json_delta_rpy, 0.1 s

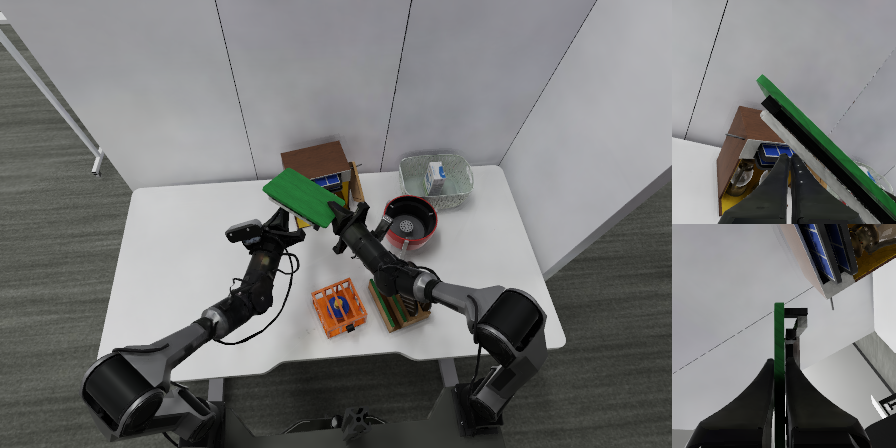R 402 -4 262, 85 52 -6, -31 42 -85, 6. L 377 109 290, 96 -26 -14, -17 -87 45, 0. Camera -97 25 1035, 51 -4 -86, -6 -100 0

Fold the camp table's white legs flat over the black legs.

{"right": {"position": {"x": -0.1, "y": 0.2, "z": -0.3}, "rotation": {"roll": 0.0, "pitch": 0.2, "yaw": -0.1}, "grip": 0.00}, "left": {"position": {"x": -6.4, "y": 11.7, "z": -1.5}, "rotation": {"roll": 1.0, "pitch": 1.0, "yaw": -0.8}}}
